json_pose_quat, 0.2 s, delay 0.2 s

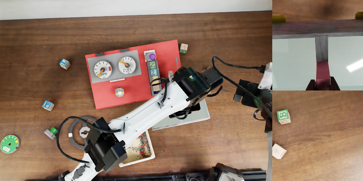R 270 -358 231, 56 -22 -80, -29 -96 6, 99. L 242 -123 161, 7 -4 -100, 13 -99 5, 11. Camera 34 36 895, 36 -2 -93, -4 -100 1
{"right": {"position": [0.270, -0.358, 0.231], "rotation": [0.076, 0.939, -0.129, 0.309], "gripper": 0.099}, "left": {"position": [0.242, -0.123, 0.161], "rotation": [0.021, 0.997, 0.068, 0.034], "gripper": 0.011}}

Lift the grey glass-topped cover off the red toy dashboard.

{"right": {"rotation": [0.075, 0.939, -0.129, 0.309]}, "left": {"position": [0.225, -0.150, 0.105], "rotation": [0.000, 0.997, 0.076, -0.012], "gripper": 0.000}}
